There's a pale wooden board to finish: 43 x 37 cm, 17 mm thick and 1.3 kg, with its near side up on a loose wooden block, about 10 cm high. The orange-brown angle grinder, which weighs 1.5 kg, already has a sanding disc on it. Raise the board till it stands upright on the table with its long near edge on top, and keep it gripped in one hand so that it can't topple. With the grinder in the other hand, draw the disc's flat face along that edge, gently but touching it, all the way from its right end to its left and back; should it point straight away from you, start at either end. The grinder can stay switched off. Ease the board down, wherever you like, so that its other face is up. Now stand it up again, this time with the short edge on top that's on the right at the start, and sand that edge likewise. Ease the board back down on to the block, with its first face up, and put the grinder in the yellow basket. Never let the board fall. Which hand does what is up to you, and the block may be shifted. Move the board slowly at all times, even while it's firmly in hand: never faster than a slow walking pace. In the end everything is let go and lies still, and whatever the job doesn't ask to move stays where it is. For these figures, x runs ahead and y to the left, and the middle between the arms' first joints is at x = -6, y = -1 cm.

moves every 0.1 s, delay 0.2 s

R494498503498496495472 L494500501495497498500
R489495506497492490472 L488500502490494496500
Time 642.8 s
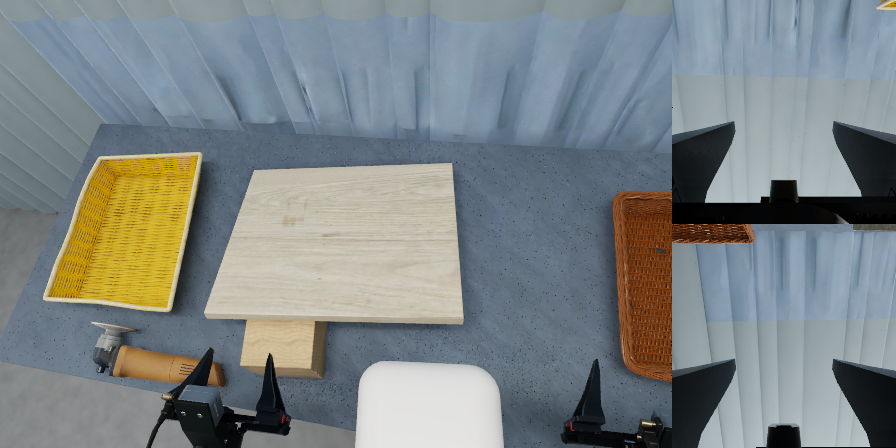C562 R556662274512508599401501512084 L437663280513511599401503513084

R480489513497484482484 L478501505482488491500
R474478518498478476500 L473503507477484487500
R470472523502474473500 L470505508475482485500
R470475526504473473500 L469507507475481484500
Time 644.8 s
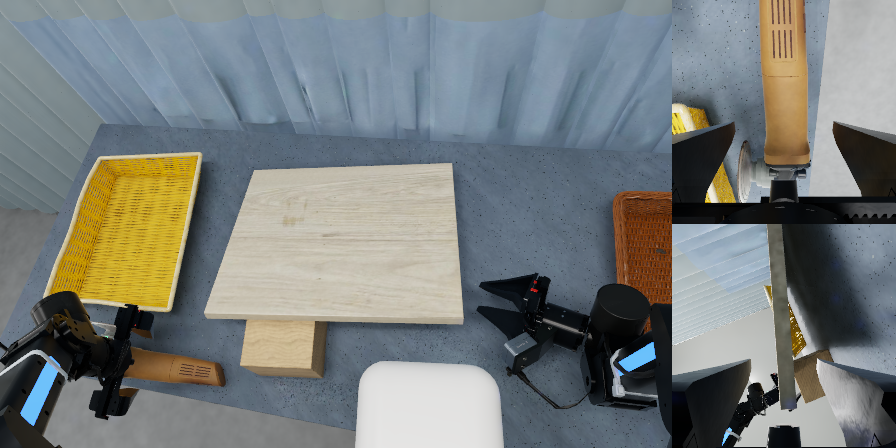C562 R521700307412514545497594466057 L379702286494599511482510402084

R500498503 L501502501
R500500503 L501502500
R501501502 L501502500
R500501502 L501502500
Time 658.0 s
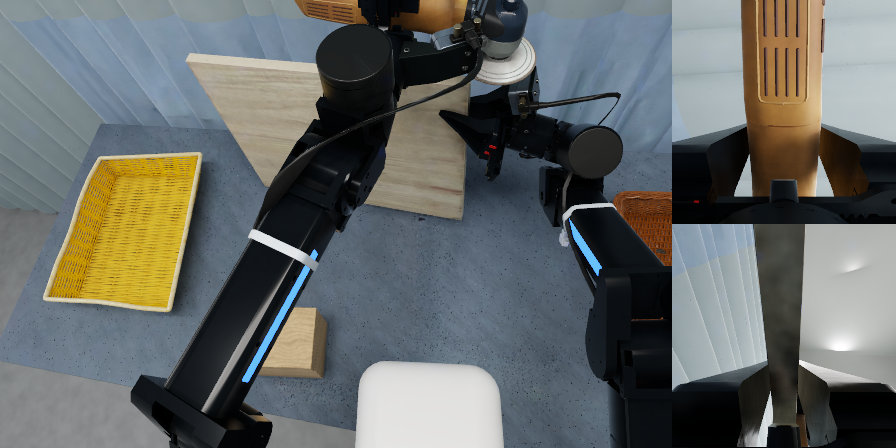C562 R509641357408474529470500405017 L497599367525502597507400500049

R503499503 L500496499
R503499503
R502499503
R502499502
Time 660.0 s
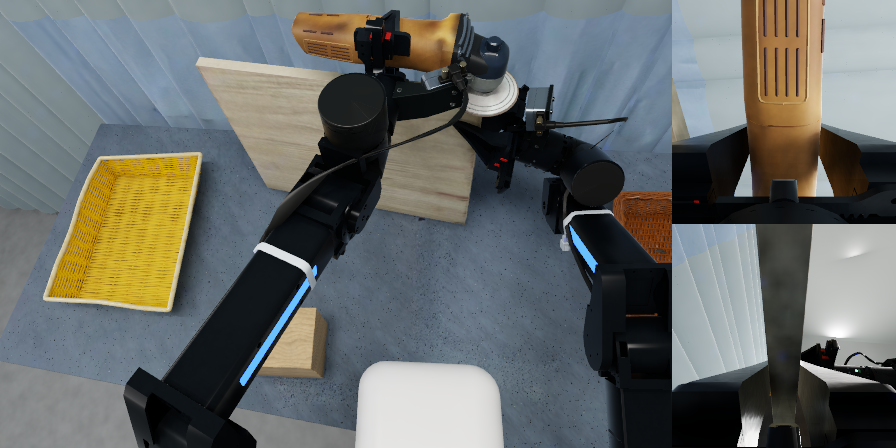C562 R514645355410466528470501405017 L494613367524502597508400500049

R501507502497500500490 L499509500
R501507502 L500509500
R500506502 L500508500
R500506501 L500508500
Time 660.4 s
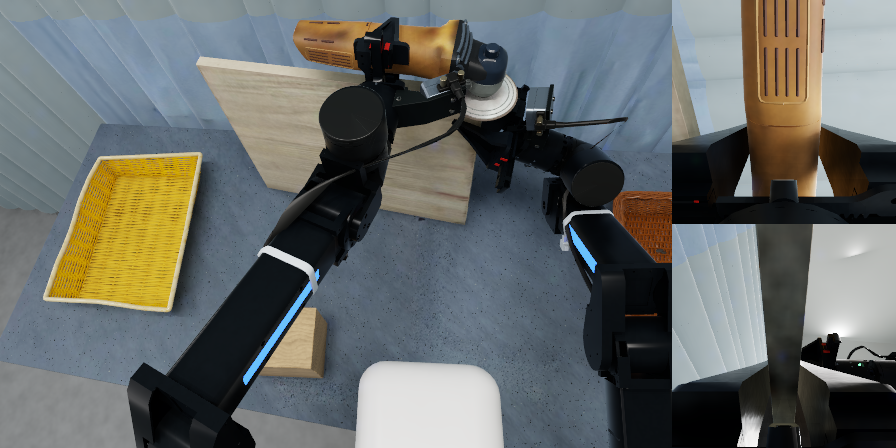C562 R514645355411465528469501405017 L494615367524499597506400497049

R500506501 L500508500
R500506501 L500508500
R500505501 L500508500
R500505501 L500508500
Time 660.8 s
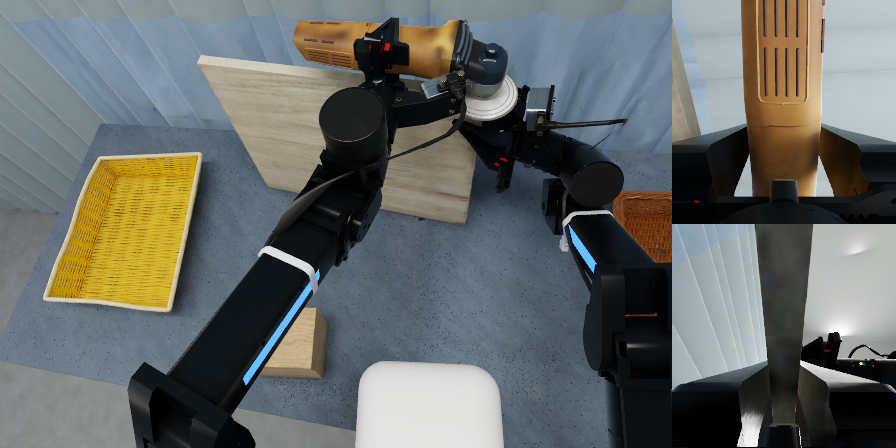C562 R514645355411465529469501405017 L494615367524498597506400497049

R500505501 L500508500
R499505500 L500507501
R499504500 L500506501
R499504500 L500506501
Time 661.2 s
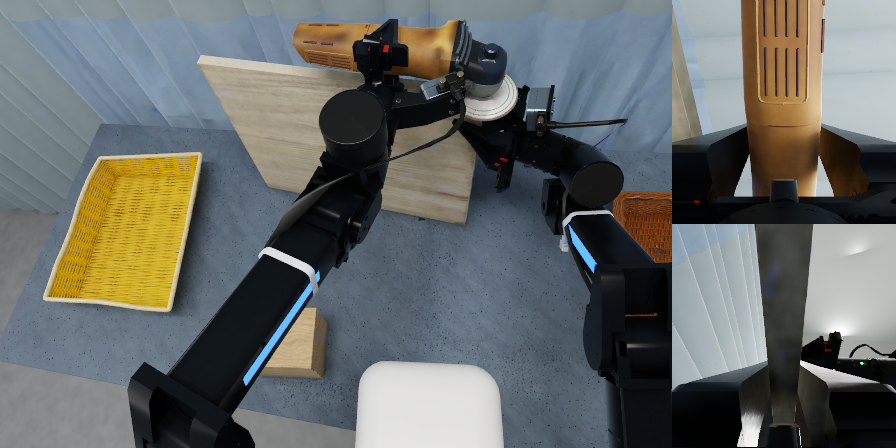C562 R514645355411465529469501405017 L494615366523498597505400497049

R500504500 L500506501
R500504500 L500505501
R499504500 L500505501
R499504500 L500505501
R500504500 L500505500
R500503500 L500505500
R499503500 L500504501
R499503500 L500504501
R499503500 L500504501
R499503499 L500503500
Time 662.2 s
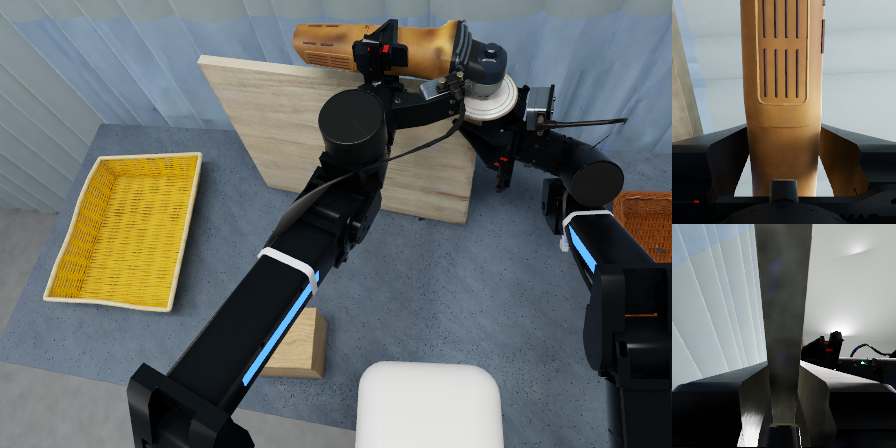C562 R514645355411465529469500405017 L494615366524498597505400497049

R499503499 L500503500
R499503499 L500503500
R499503499 L500503500
R499502499 L500503501
R499502499 L500502501
R499502499 L500502500
R499502499 L500502500
R499502499 L500502500
R499502499 L500502500
R499502499
L500502500
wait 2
L493501503
L486501505
L473501510
L460500514
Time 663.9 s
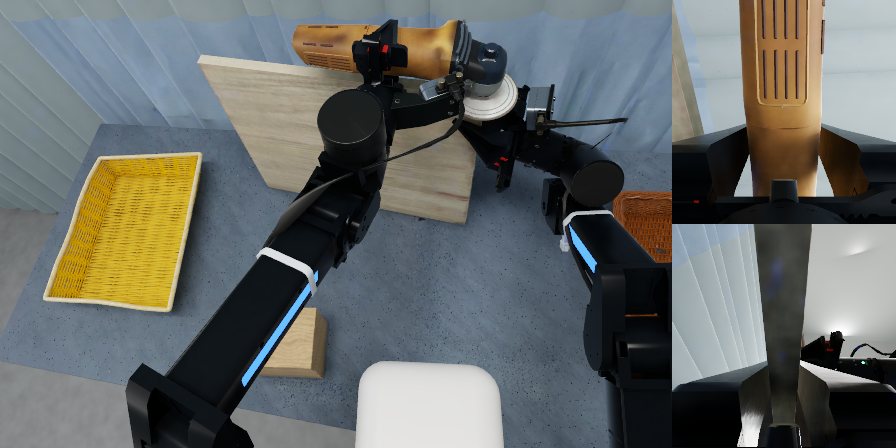C562 R514645355411465529469500405017 L494615366525499597505400497049

L440500520501494501490
L421498525501490501490
L408497527502487502490
L406495526502485501490
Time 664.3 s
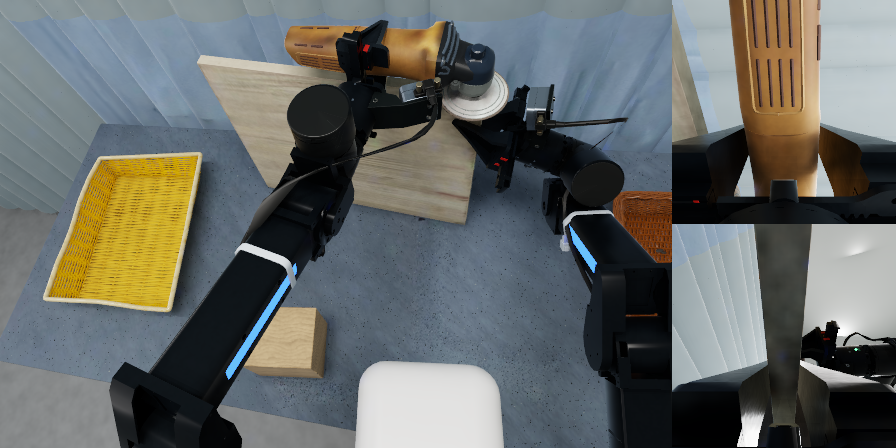C562 R514645355411465529469500405017 L489616369535500594504400499050

L413494522503486500490
L421493519503489499490
L427493517503491499490
L426492517503490499490
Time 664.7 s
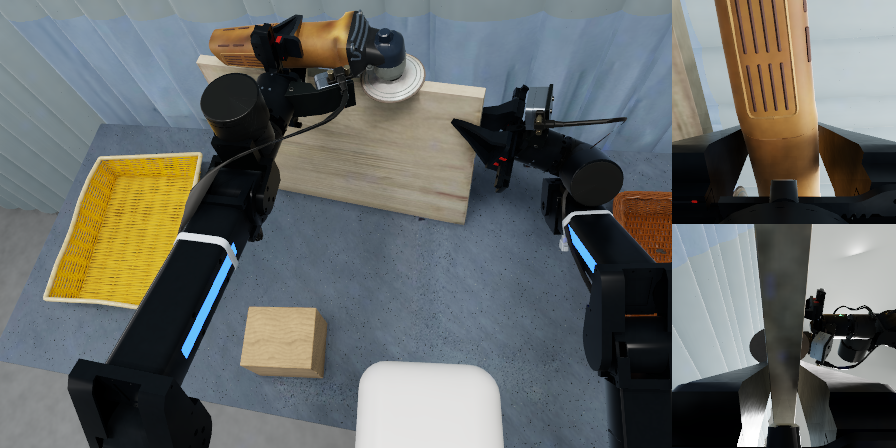C562 R513645355411465529469500405017 L461617377527502596507400500051

L422492517503489499490
L418492516503487499490
L417492515503486499490
L418492514503486498490
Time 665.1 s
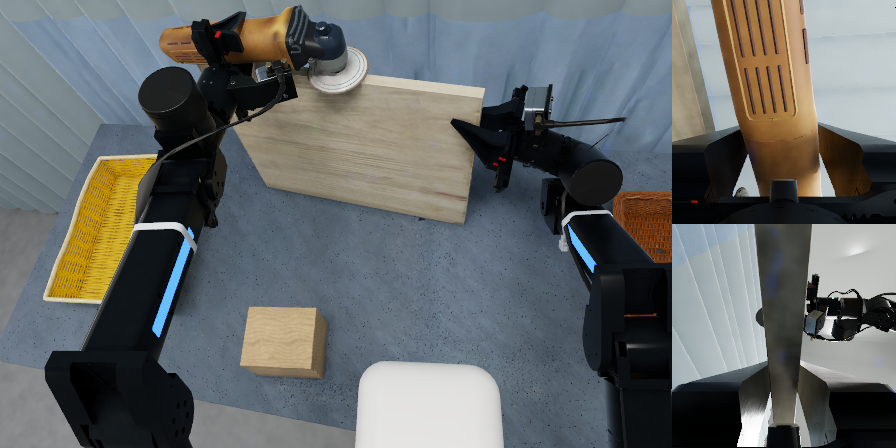C562 R513645355411465529469501405017 L441618383525502597508400500051

L421491512503487498490
R502500500 L422491511503488499490
R502500501 L422490510503488498490
R502500501 L421491510503487499490
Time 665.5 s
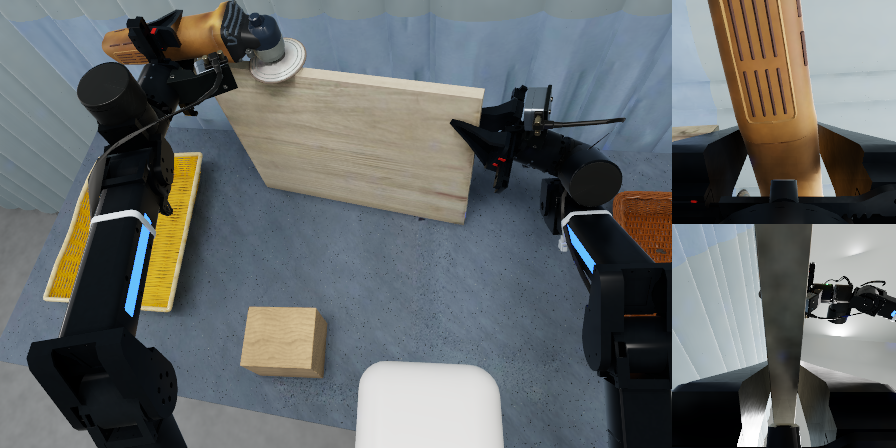C562 R513645355411465529469501405017 L418618388517502599508400501052

R502500501 L431492507503487499490
R502500501 L443493504503488498490
R502500501 L463492501503491498490
R502500501 L478491499503493498490
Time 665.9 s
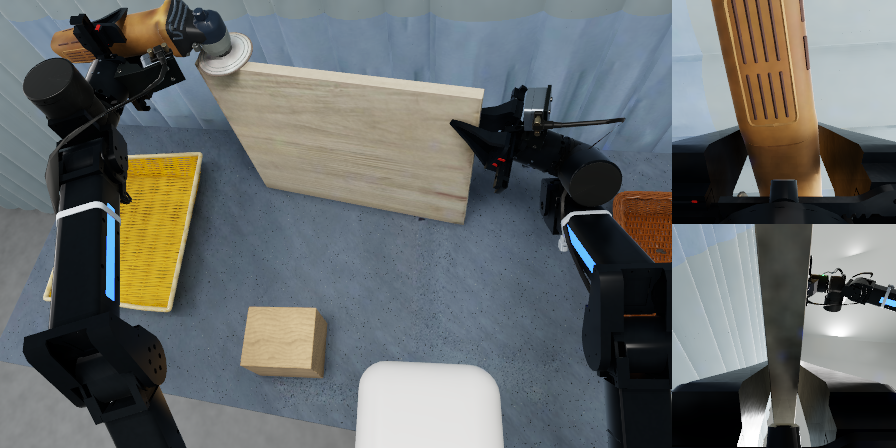C562 R513645355411465528469501405017 L395618393508502600508400501051

R502500501 L495491497504496499490
R502500501 L507491495504497499490
R502500501 L527491492504499499490
R502500501 L548492491503504499490
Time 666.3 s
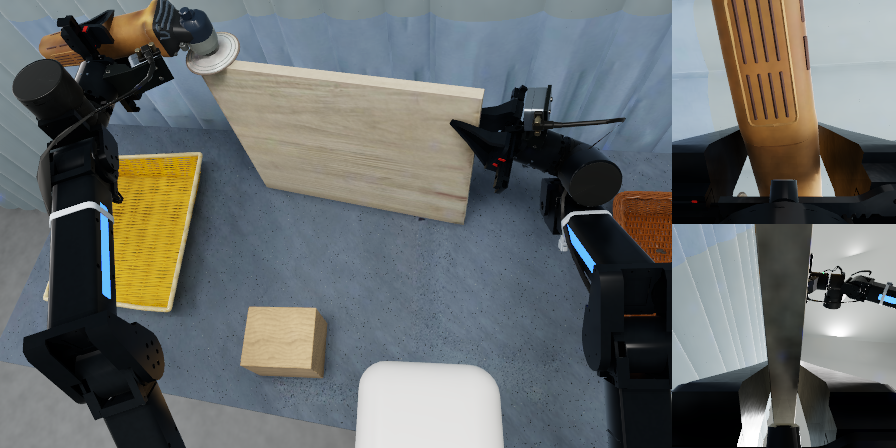C562 R513645355411465528469501405017 L393618393504502600508400501051

R502500501 L564492491503509499490
L582493493502515498490
R497500500 L595495494502519498490
R494500498 L600494493502521499490
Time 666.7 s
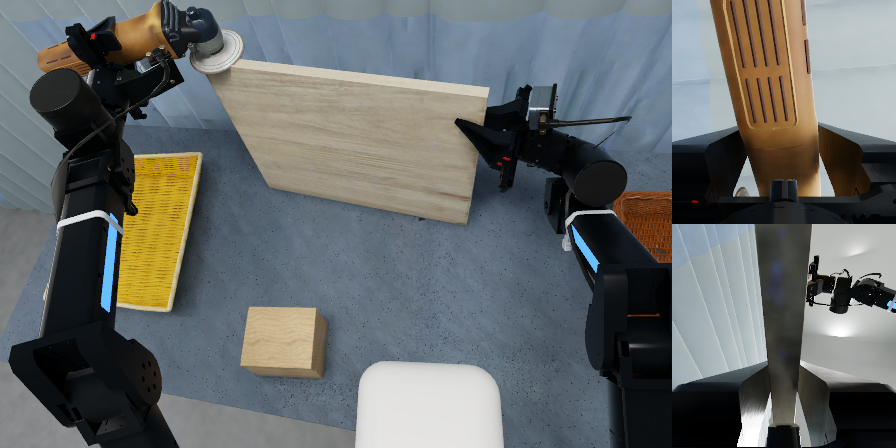C562 R515645355411465529469500405017 L397617388495501600509400501051

R492500497 L599496492502520498490
R490500496502498499490 L594496490502519499490
R491500496502498499490 L588494488502517498490
R490500495502498498490 L587495487502516497490
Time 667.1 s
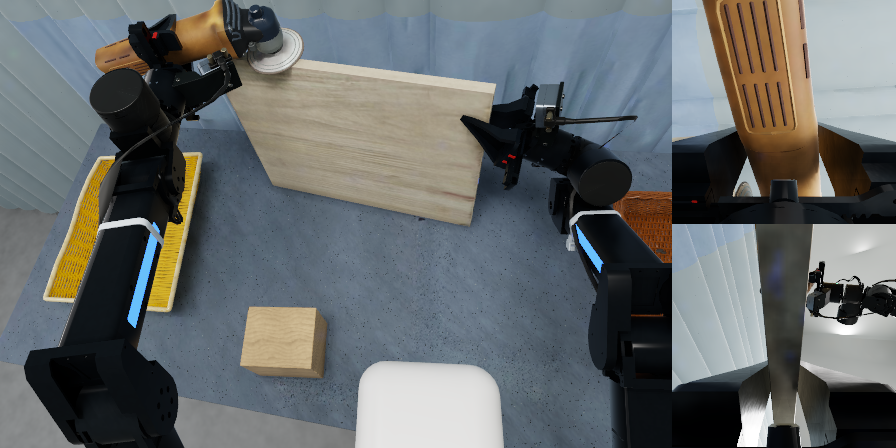C562 R517645356412465532467498406017 L424617384505501600509400500051

R490500495502498498490 L586495486501515497490
R490500496502497498490 L586494485502515497490
R490500496502497498490 L587496484501514497490
R491500496502498498490 L585495483502513497490
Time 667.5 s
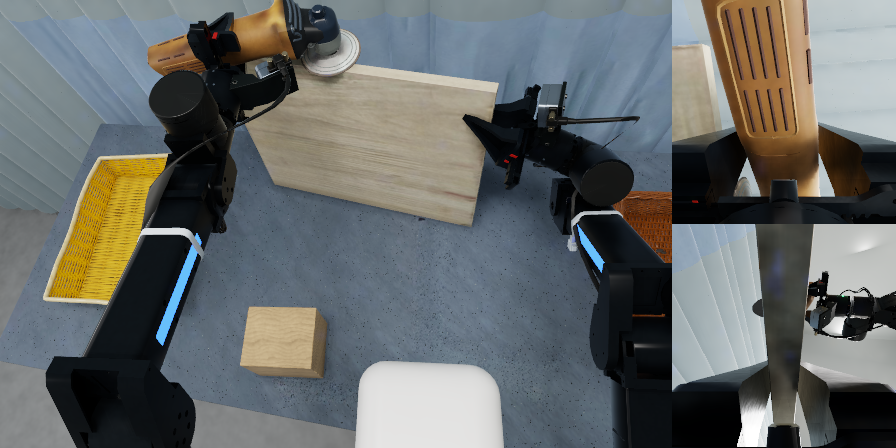C562 R517645357412464532467498406017 L446617380511501599509400500051

R492500496 L583493481502512497490
R493499497 L583495480501511496490
R494499498 L582495479501511497490
R495498498 L581495478501510496490
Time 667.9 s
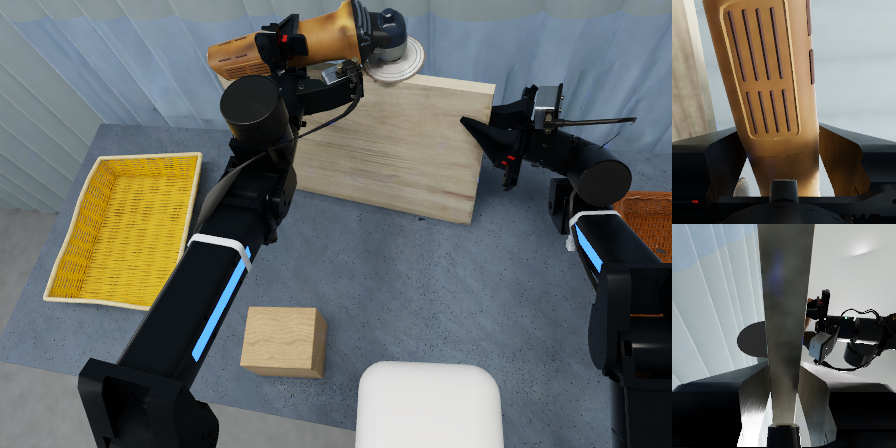C562 R516646356411465531467500406017 L465617375513500599509400499050

R497498499 L572496481501511496490
R498497500 L560494485501510495490
R499497500 L538494491502508496490
R499497501 L523494495502507496490
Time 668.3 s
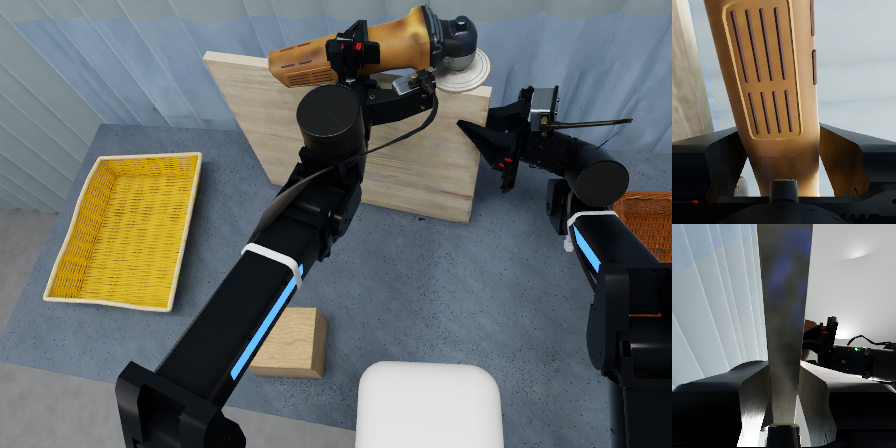C562 R515646355411466530468501405017 L488617369517501599509400500050

R500497501 L516494497502506497490
R500497501 L516494497502506497490
R500497501 L516494497502506496490
R500497501 L516494497502506496490
R500497500 L515494497502506497490
R500497500 L514494496502506497490
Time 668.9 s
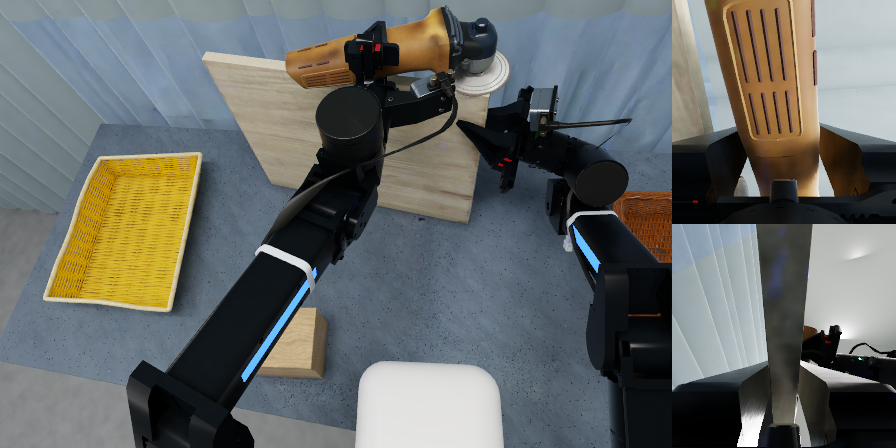C562 R515646356411466530468501405017 L490617368517501598509400500050

R500497500 L512494496502505498490
R500497500 L509495497501504498490
R500498500 L502495499
R501498501 L496496501
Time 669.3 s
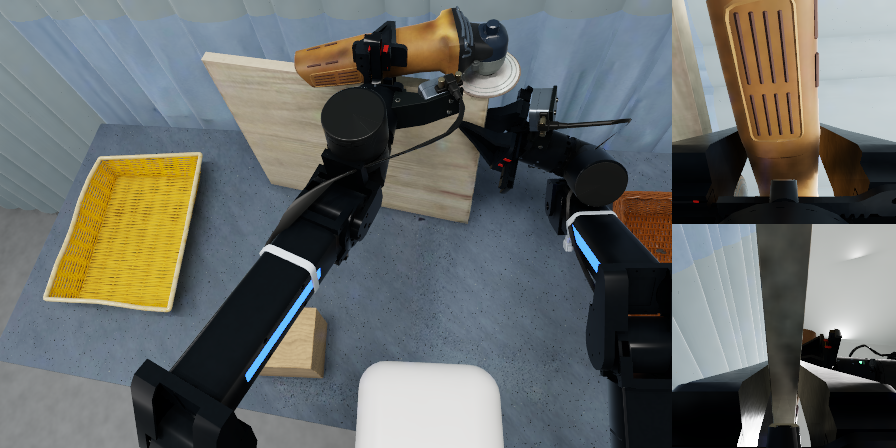C562 R515646355411466529468501405017 L494617367522500598507400499050

R501498501 L493497502
R501498501 L493497502501497499490
L493497502501497499490
R501498500 L493498502
L494498502
L494498501
L494498501
L494498501
L496498501
L496498501
L497498500
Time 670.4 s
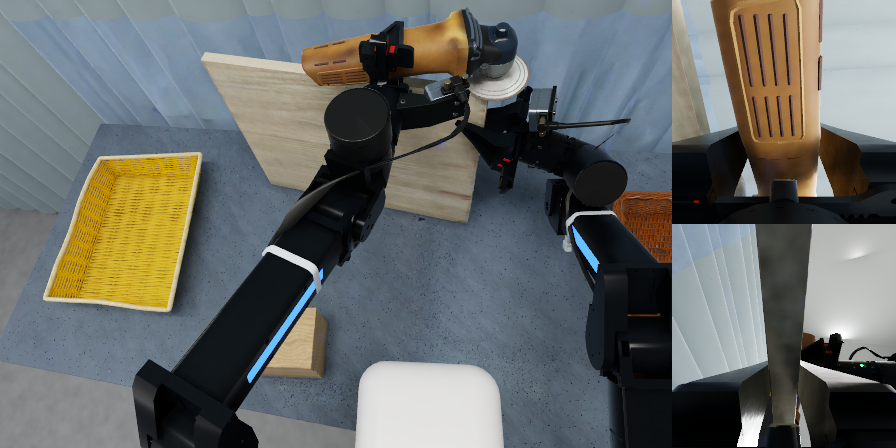C562 R515646355411466529468501405017 L495616367524500597506400498049

hold
hold
L498499500500493500490
L496499500500487500490
L493499501500481500490
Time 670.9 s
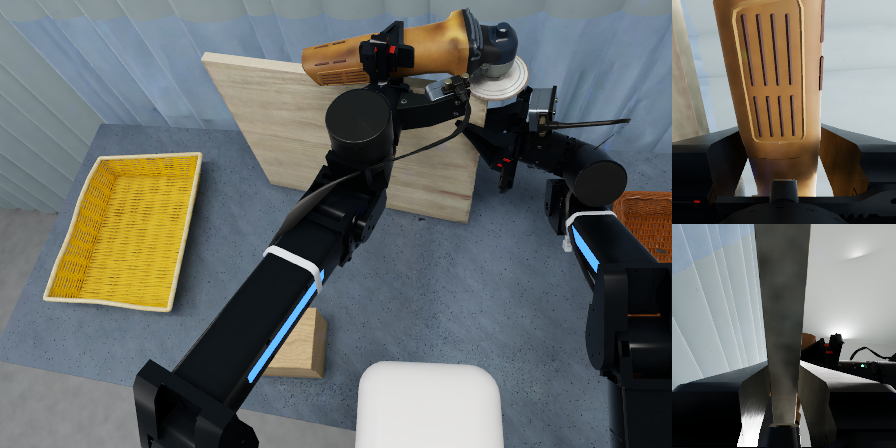C562 R515646355411466530468501405017 L495616367523500597506400498049

L493499501500481501490
L493500500499481501490
L493500500499481501490
L493500499499484501490
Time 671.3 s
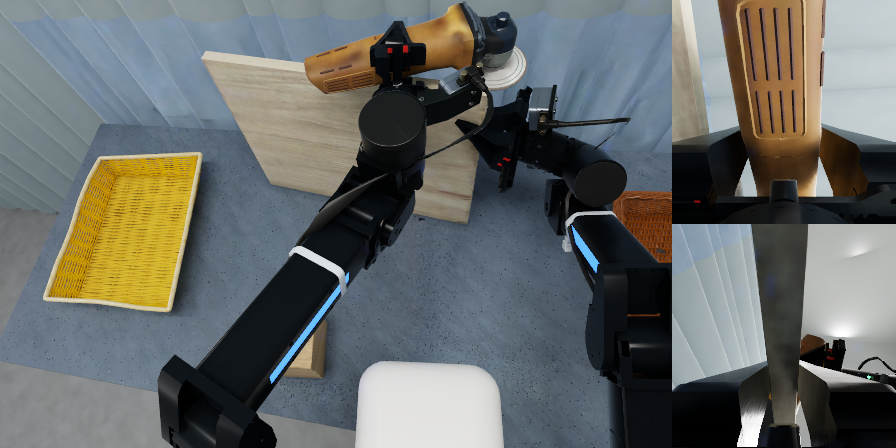C562 R515646356411466530468499405017 L495616366500498600507400498049

L495497499500489500490
L497491498501495498490
L499487498502499497490
L500488498502501498490
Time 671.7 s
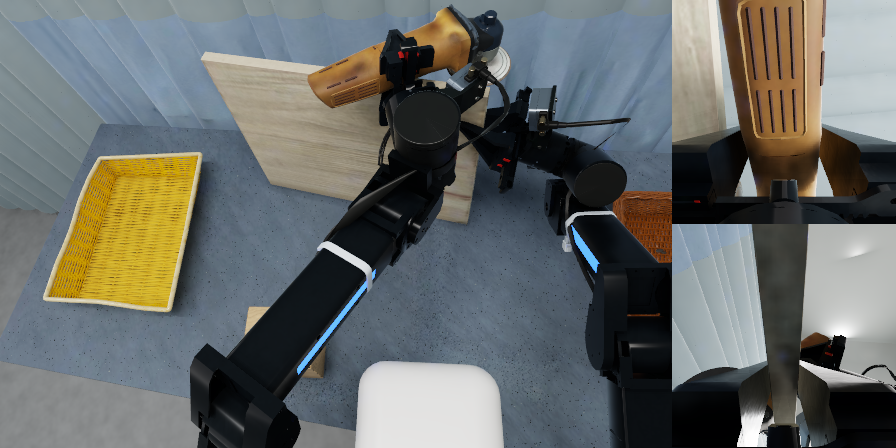C562 R515646355411466530469500405017 L493620367483500599511401502049

L501490499
L501490498
L501491498
L501493499
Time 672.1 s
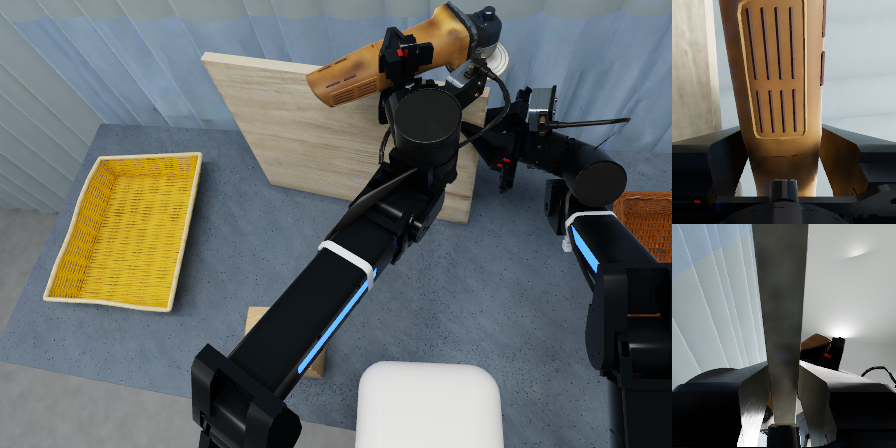C562 R515646355411466530469500405017 L493619367483500598511401501049

L501494499
L500496499
L500497499
hold
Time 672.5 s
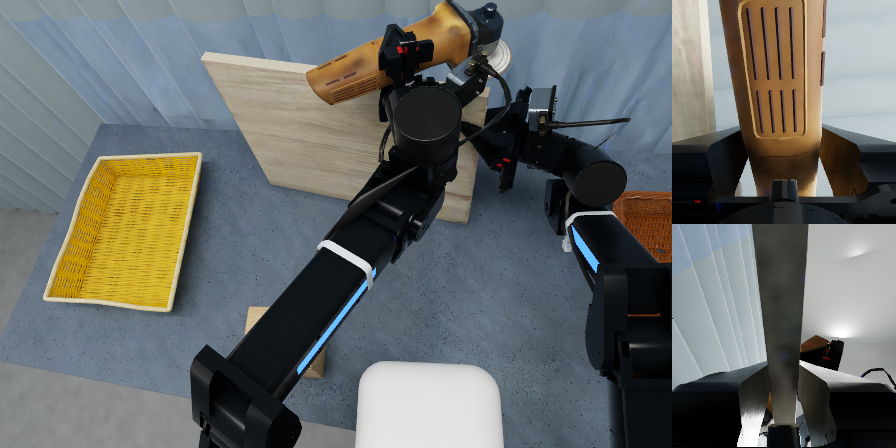C562 R515646355411466530469500405017 L493617367483499599510400501049

hold
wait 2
L500491500
L500481500
L500477500500503499490
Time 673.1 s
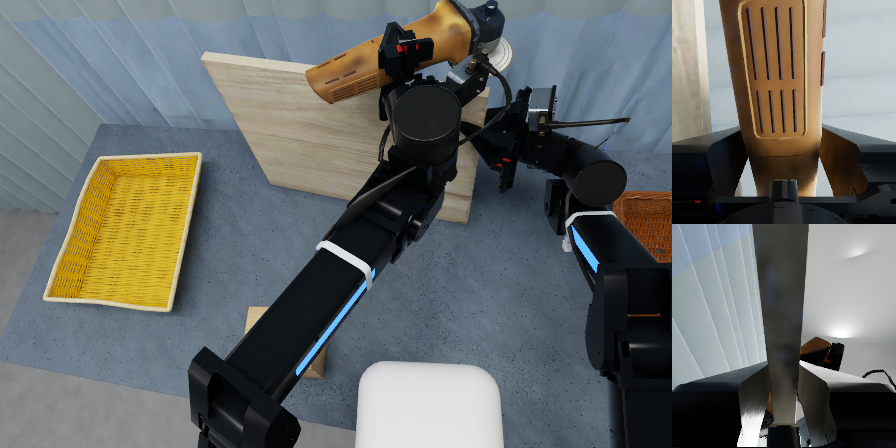C562 R515646355411466530469500405017 L493616366484500599510400501049

L501480501501505499490
L502495502499512501490
L502503502498516502490
L502505502498519502490
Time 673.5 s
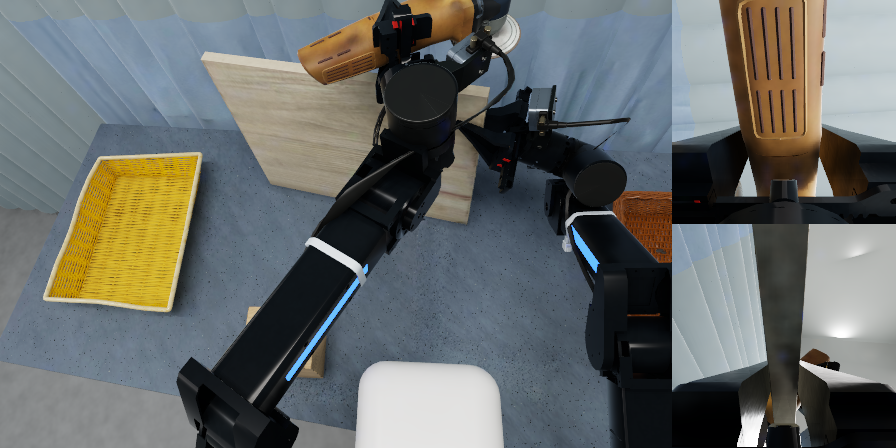C562 R515646355411466530469500405017 L493607366489498599507400499049

L502503501499519501490
L502500500500519500490
L503497499501519499490
L503495499502519499490
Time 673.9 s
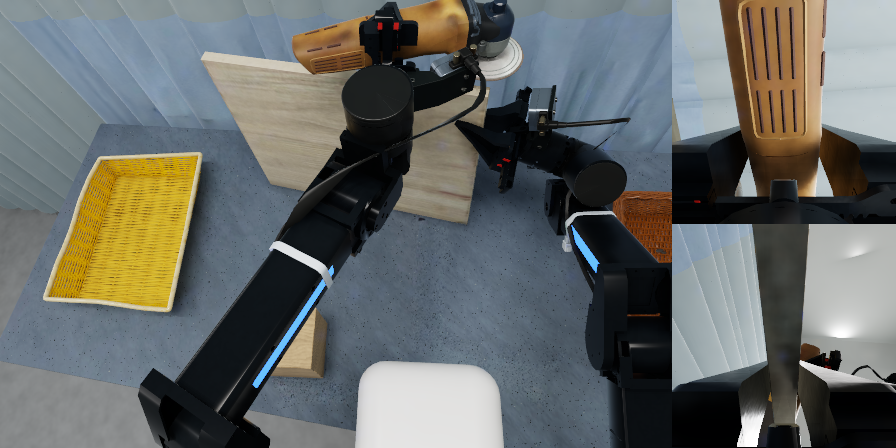C562 R515646355411466530469500405017 L493610367514503599509400501049

L502494499502519499490
L501500499503516499490
L501507499503513499490
L501512500502507499490
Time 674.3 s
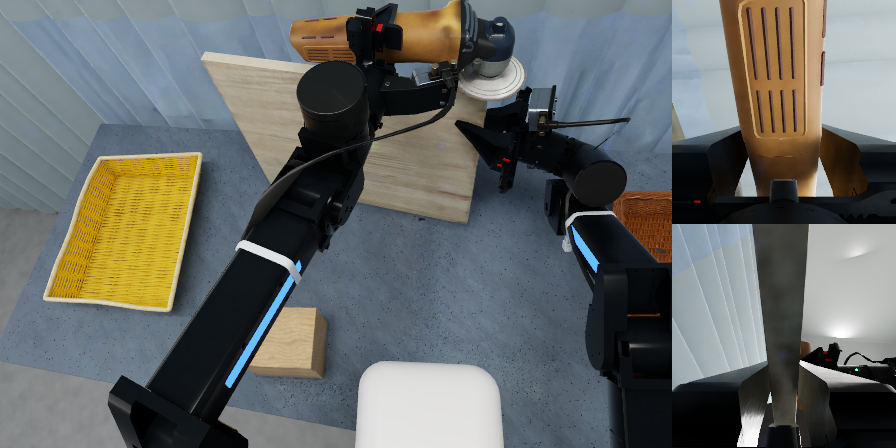C562 R515646355411466530469500405017 L494610366535504594508400501049

L501515500502503499490
L501510500
L500504500503500499490
hold
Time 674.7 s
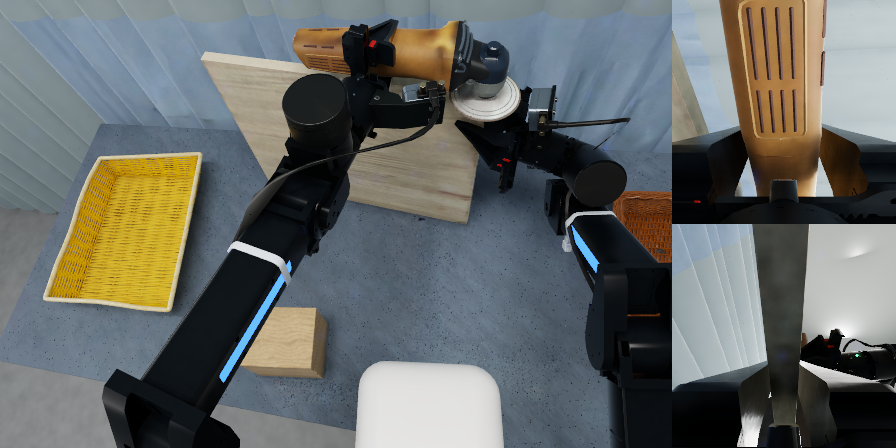C562 R515646355411466530469500405017 L494616366543504590507400501049

hold
hold
hold
hold
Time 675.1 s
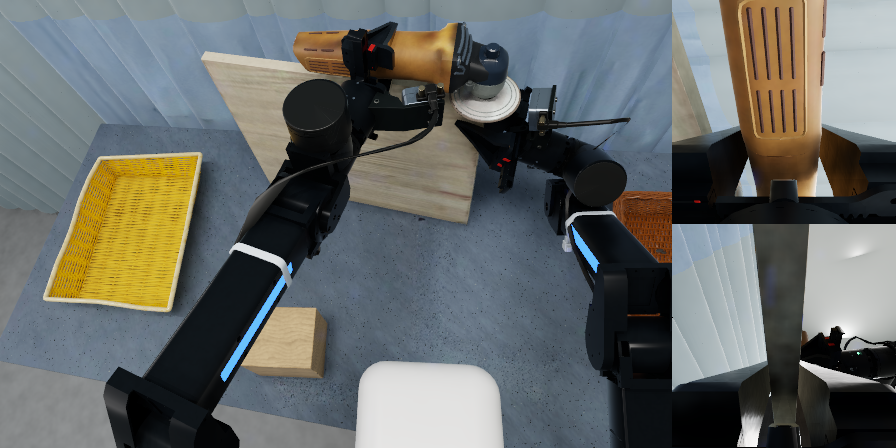C562 R515646355411466530469500405017 L494616366543503590506400500049

hold
hold
L498502499501498501490
L496502498501495502490
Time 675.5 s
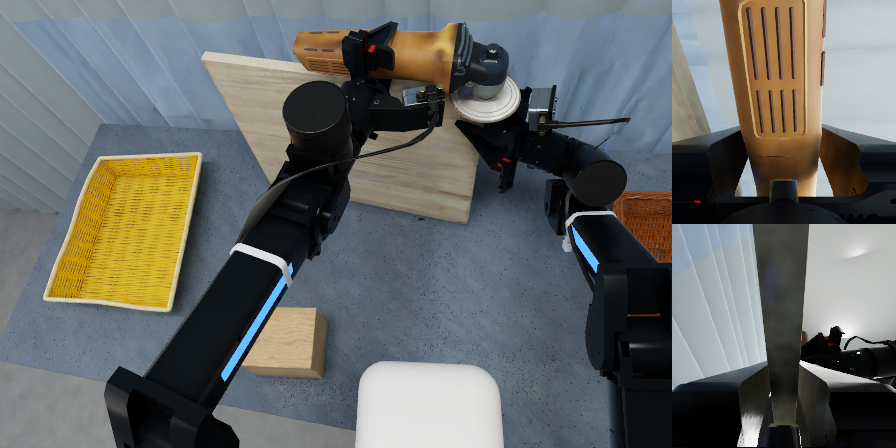C562 R515646355411466530469500405017 L494616366543502590507400499049

L489502501500496502490
L482503505500497502490
L471504511
L459504517499497502490
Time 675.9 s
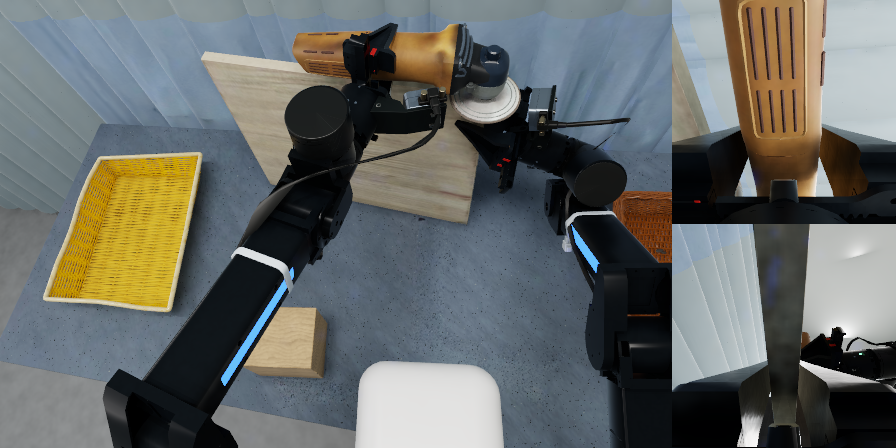C562 R515646355411466529469500405017 L493615365542500591508400497049

L444504521499496502490
L435506524498495502490
L432506524498494502490
L435508522498495501490
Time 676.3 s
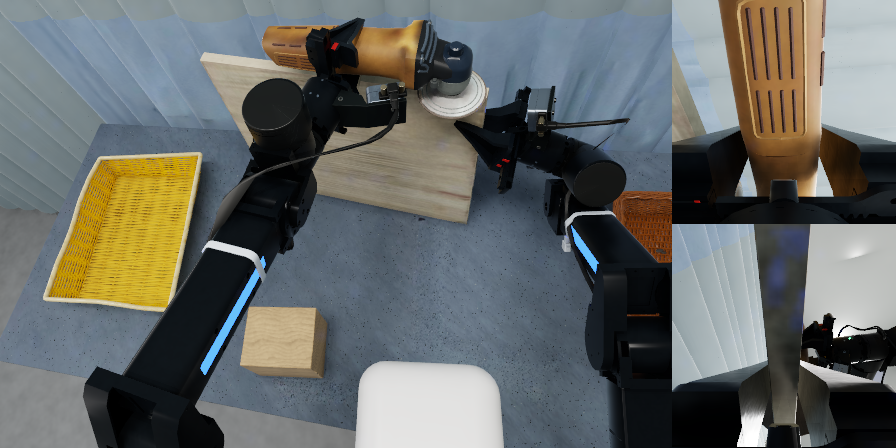C562 R514646355410466529469500405017 L481614370544499590508400496049

L442507517498496502490
L446507515497498501490
L445507515497496501490
L441509515497495500490
